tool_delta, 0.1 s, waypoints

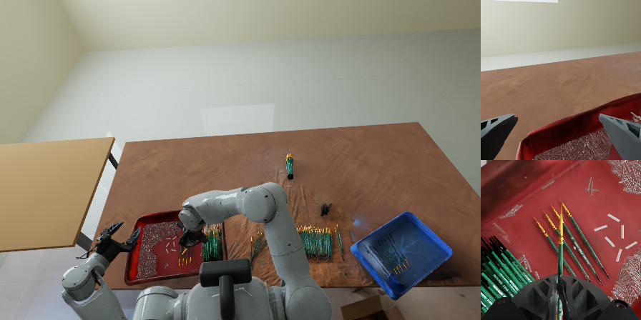R -246 1047 426, -23 97 -6, -84 -17 51, 4. L -487 934 441, 28 28 92, 96 1 -30, 79. Camera 1152, -2 76 65, 100 3 0

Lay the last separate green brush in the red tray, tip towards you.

R498498517504505476496
